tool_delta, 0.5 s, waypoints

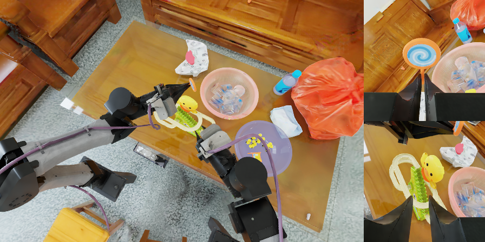R 54 480 132, -50 20 84, 82 -20 54, 21. L 16 465 276, 93 -17 33, 37 60 -71, 4. Camera 986, 0 95 32, 100 0 0

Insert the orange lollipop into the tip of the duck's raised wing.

R552558538489514513499 L500501500500500500496
